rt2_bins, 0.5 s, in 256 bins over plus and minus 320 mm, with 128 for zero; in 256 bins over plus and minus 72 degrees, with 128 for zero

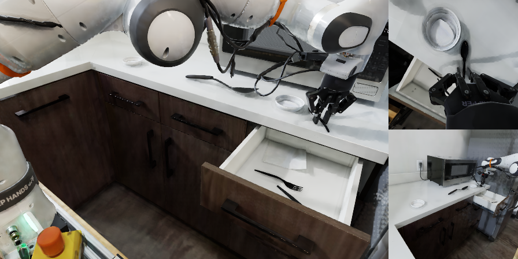R 697 -405 14, 7 8 -99, 63 -78 -2, 25. Camera -54 -506 398, 67 51 -55, 62 -79 1

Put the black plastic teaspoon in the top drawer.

0 128 128 128 128 128 128 180
